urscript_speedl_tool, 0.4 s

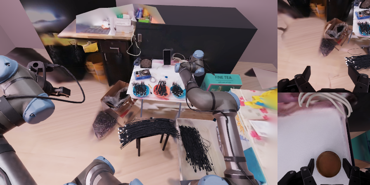R 479 897 1075, 6 93 37, 99 0 -17, 70. L -374 495 434, -5 87 49, 100 1 7, 88. Camera 921, 0 74 68, 100 0 0

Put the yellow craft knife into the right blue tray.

speedl(in_tool([-0.012, -0.087, -0.170, 0.03, -0.14, -0.23]), a=5) # right
rq_move(53) # right
speedl(in_tool([0.000, 0.000, 0.000, 0.00, 0.00, 0.00]), a=5) # left
rq_move(0) # left
